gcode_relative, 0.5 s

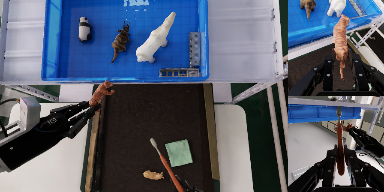R 338 -32 336, 77 63 10, -62 77 -14, 13. L 533 209 396, 63 -62 -47, -51 -79 35, 23. Camera 446 8 895, 23 11 -97, 7 -99 -10

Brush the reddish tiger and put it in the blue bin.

T1 G91 G1 X0.0 Y-0.4 Z-0.1 A0.0 B0.0 C0.0 S0.0
T2 G91 G1 X56.0 Y12.7 Z20.8 A3.4 B-3.8 C4.5 S0.0
